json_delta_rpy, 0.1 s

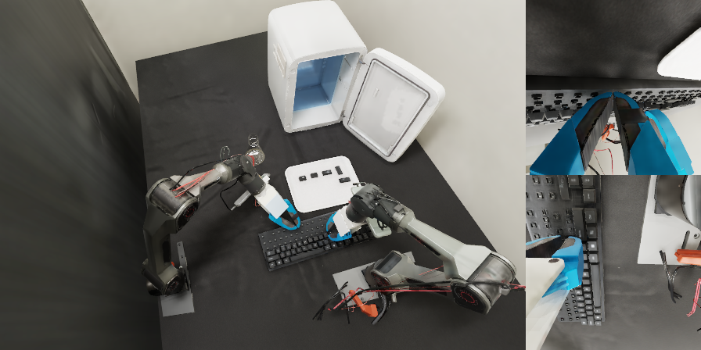R 141 -196 41, 1 0 -100, -97 -26 -1, 11. L 173 -76 31, -40 -56 -73, 64 -74 22, 0. Camera -135 26 955, 48 0 -88, -2 -100 -2

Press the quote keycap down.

{"right": {"position": {"x": 0.4, "y": -0.9, "z": -1.2}, "rotation": {"roll": 0.1, "pitch": -0.4, "yaw": 0.0}, "grip": 0.02}}
